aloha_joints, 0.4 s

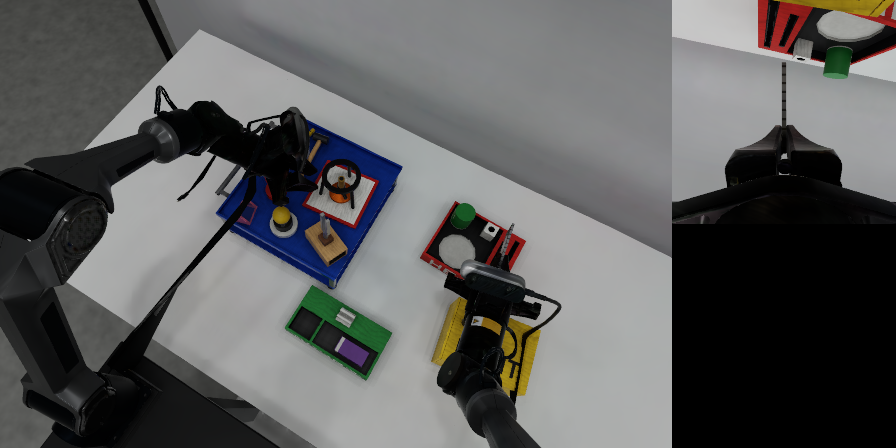R joints 24 129 -59 32 -50 -23, 503 -120 149, 96 7 -28, -12 98 -16, 4. L joints 7 120 -80 -51 47 96, 468 236 159, 38 -55 -75, 81 58 -1, 26. Camera 167 1 835, 34 20 -92, 52 -86 0
[0.117, 2.089, -1.401, -0.894, 0.828, 1.675, 0.26, 0.419, 2.244, -1.026, 0.554, -0.866, -0.408, 0.04]

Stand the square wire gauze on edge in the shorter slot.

[0.117, 2.089, -1.401, -0.894, 0.828, 1.675, 0.26, 0.426, 2.342, -1.127, 0.691, -0.858, -0.338, 0.00]
